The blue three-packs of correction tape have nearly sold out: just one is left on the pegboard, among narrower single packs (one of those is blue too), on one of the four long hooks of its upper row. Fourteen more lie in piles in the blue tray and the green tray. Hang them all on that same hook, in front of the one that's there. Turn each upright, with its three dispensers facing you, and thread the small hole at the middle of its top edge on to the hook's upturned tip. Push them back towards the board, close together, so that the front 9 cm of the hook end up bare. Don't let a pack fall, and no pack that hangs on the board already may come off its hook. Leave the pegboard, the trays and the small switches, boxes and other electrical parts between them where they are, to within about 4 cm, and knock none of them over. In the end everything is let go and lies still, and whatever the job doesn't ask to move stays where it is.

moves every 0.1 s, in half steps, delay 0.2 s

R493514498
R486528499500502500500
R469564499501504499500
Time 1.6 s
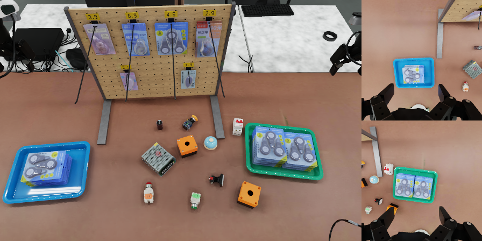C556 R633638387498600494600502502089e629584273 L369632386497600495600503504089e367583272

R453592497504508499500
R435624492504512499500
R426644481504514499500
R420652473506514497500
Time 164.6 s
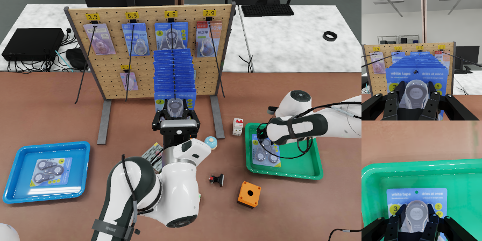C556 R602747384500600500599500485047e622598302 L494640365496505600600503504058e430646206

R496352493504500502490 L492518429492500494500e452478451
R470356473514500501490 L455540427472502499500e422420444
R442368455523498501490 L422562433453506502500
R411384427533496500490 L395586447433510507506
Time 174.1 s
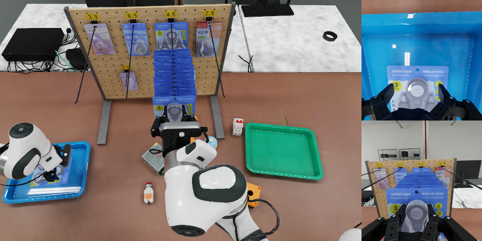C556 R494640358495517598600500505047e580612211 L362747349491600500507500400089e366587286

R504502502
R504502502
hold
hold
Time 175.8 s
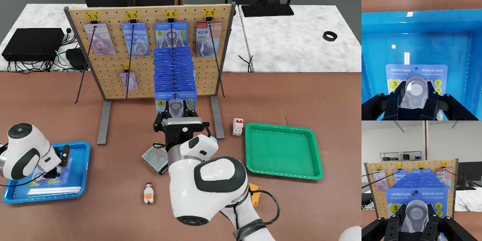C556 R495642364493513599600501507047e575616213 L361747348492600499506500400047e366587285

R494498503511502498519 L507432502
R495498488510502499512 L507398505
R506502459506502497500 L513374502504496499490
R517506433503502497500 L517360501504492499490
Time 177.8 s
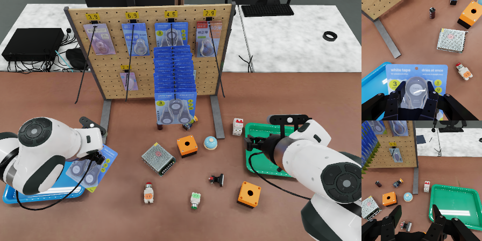C556 R561658342498575566600498504066e646593213 L422691341503596528585512449047e369586224

R508478482 L656382495568472473490
R506476483 L653376501572474475490
R505476485 L653372504573472476490
R505476485 L657366502573472476490
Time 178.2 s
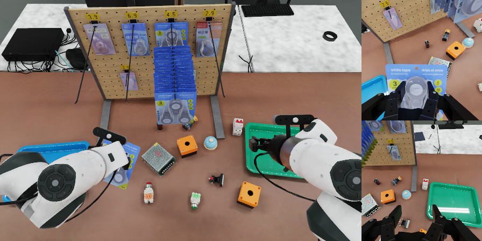C556 R564659341498577564600499505066e649595212 L449676337508580559594514468047e376596208

R505476487 L660360500575472475490
R505482490 L664354496577474475490
R502490493 L656356495575474475490
L652356494572474478490
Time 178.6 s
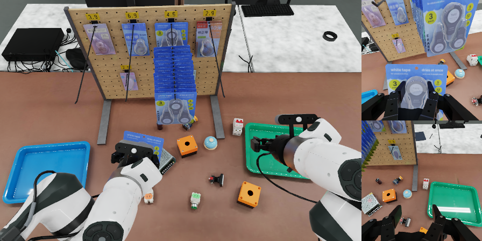C556 R565656339496577564600500506066e650596210 L470663336505557582598512486047e392613195

R497506500 L626370510560480480490
R497506503 L604384524549486482490
R498504504 L573402541535494484490
R498502504 L553416555525498485490
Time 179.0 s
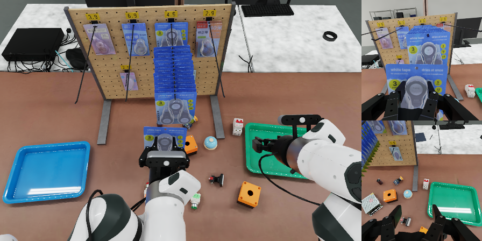C556 R565655338496577564600500506066e651597209 L488651338495531595600507503047e410635190

R497502506 L541426544516502485490
R497502506 L540432531512506486490
R498502507 L542438507512510486490
R498500507 L546442491509512486490
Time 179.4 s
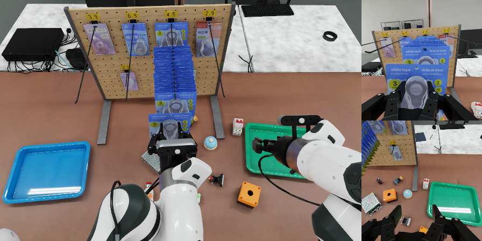C556 R565656338496577564600500506066e651597209 L490647348489522597599506510047e420642196

R497500506 L546444479509512486490
R496500504 L545446478509512486490
R494500503 L545446478509512486490
R494500503 L543446479509512486490
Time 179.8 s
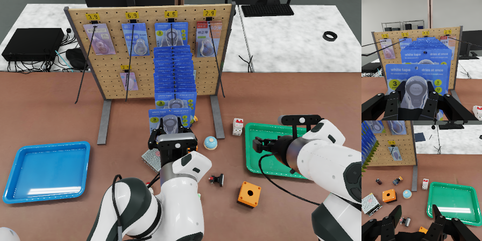C556 R566656339497577564600500505066e651597208 L490646351489522597599506510047e422642197

R494500503 L533450480506510489490
R494500503 L519464485503506492490
R494500503 L506482492
R497498503
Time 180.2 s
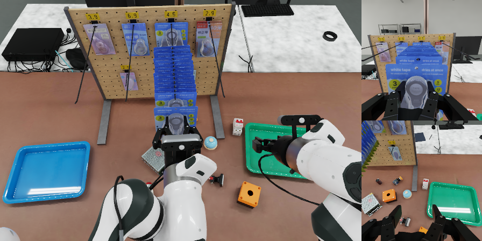C556 R565656339496577564600500505066e650597209 L495641349494518598600502506047e422642197

L499506501
L497508503
L497508503
L499508501
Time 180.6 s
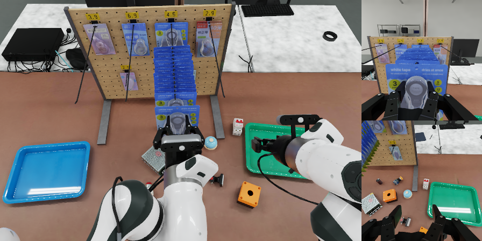C556 R565656339496577564600500506066e650597209 L496639348495518598600500505047e421641197

L499506501
L497506500
L499506499
L499504499
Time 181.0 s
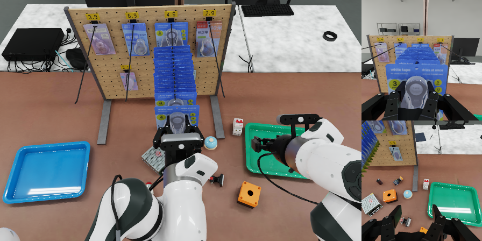C556 R565656339496577564600500506066e650597209 L496639348495519598600499505047e421640197

hold
hold
hold
hold
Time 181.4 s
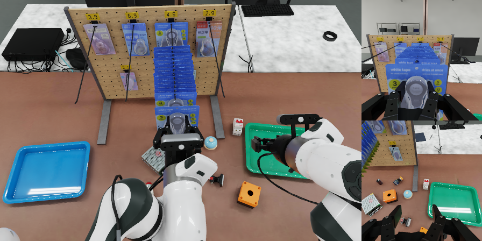C556 R565656339496577564600500505066e650597209 L496640348495519598600500505047e421640197

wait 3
L498496513
L499496525
L498496537
L499496547
L502496547
L504500543
L507504537
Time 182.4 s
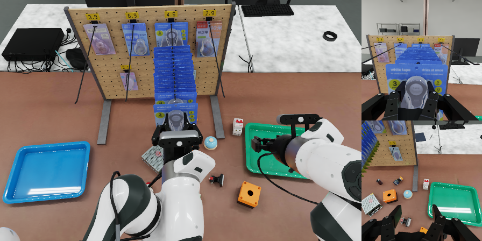C556 R565656339496577564600500505066e650597209 L495639351495518598600499505047e422640198

L511506533
L509504524
L506502519
L508500514
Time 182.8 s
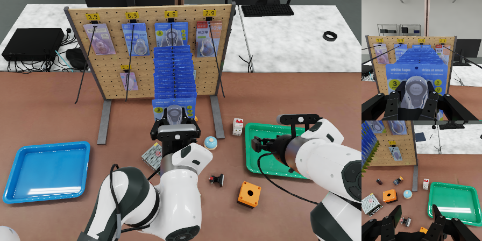C556 R565656339496577564600500505066e650597209 L494640355495517598600499505047e424640200

L507500513
L507500513
L507500513
L507500513
L507500513
L507500513
L507502513
L507502510
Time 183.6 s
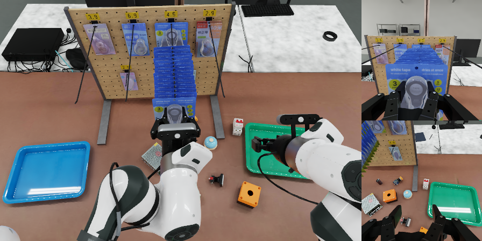C556 R565656339496577564600500505066e650597209 L494640356495518598600499505047e425639201

L507502505
L506500497
L505498493
L503498492
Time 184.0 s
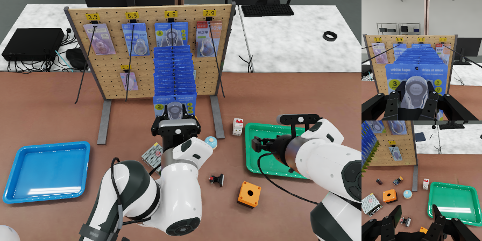C556 R565656339496577564600500505066e650597209 L494640358495519598600500505047e426638203

L500498492
L497500494
L497500494
L496500496
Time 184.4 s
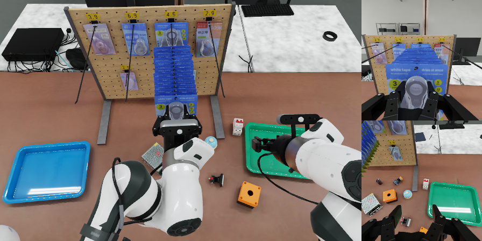C556 R565656339496577564600500505066e650597209 L495640358495519598600500505047e426638203

L496500496
L496500496
L497504503
L500508511503500500490
L497508527507500502490
L497508541511498500490
L496506555515498502490
L497502565521500502490
L497498571525498501490
L497498573527498500490
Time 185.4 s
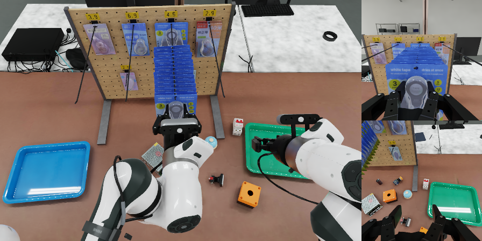C556 R565656339496577564600500505066e650597209 L495641361495518598600501504047e427639205

L497498573528498498490
L498498572528498498490
L497498571524498497490e545562551
L499496569521498497490e540550553
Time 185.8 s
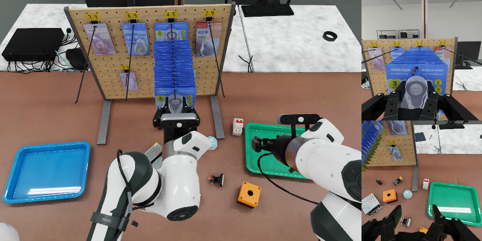C556 R565656339496577564600500505066e650597209 L494641367496512599600502504047e432644208

L499496569517498498490
L497496571513498499490
L497496571511500498490
L497496571510500499490
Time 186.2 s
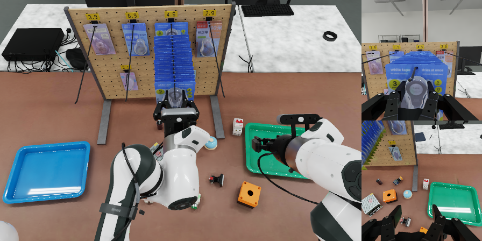C556 R565656339496577564600500505066e650597209 L494642375495505600600502505047e436649213

L499498564510500499490
L499500555509500498490
L499500547509500498490e517504539
L500500541509500498490e516502535
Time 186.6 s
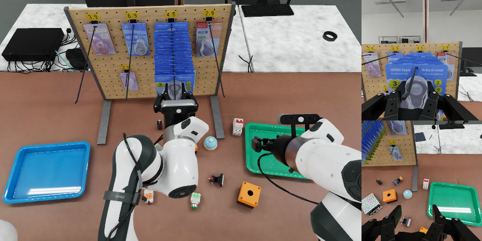C556 R565656339496577564600500505066e650597209 L493641382494504600600502505047e439649219

L500500538506502497490
L498500540
L498500537
L497502532
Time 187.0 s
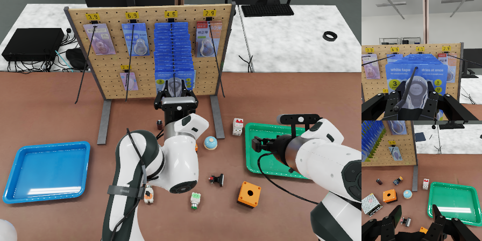C556 R565656339496577564600500505066e650597209 L493641385494502600600502506047e440650222

L497502530
L497502527
L497502527
L497502527
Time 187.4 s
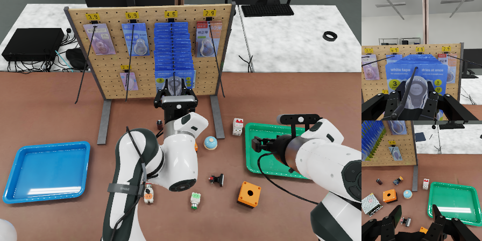C556 R565656339496577564600500505066e650597209 L493641386494501600600502506047e441650223

L496502525502500496518
L496502520500500497518
L497504514500500497518
L498504510499500499514
